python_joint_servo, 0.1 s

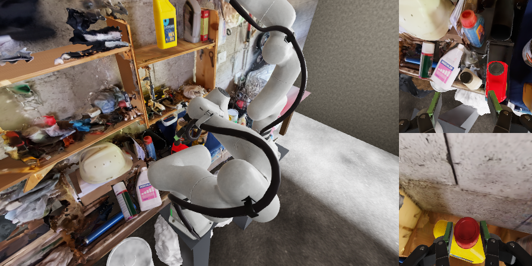R joints -6 -14 25 -73 4 114 8, 524 -71 843, 76 26 -60, 28 -96 -5, 40. L joints -13 -71 -60 -168 -19 116 -46, 223 130 253, 47 39 -79, 28 -92 -28, 67. Camera -425 614 976, 54 -52 -66, -69 -72 0
right.servo_j([-0.111, -0.236, 0.431, -1.274, 0.075, 1.984, 0.139])
right.gripper.move(0.040)
left.servo_j([-0.220, -1.235, -1.044, -2.927, -0.340, 2.026, -0.807])
left.gripper.move(0.067)

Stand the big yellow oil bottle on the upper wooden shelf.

right.servo_j([-0.128, -0.053, 0.468, -1.112, -0.055, 2.018, 0.158])
right.gripper.move(0.019)
left.servo_j([-0.315, -1.205, -1.373, -2.931, -0.507, 2.214, -1.059])
left.gripper.move(0.066)
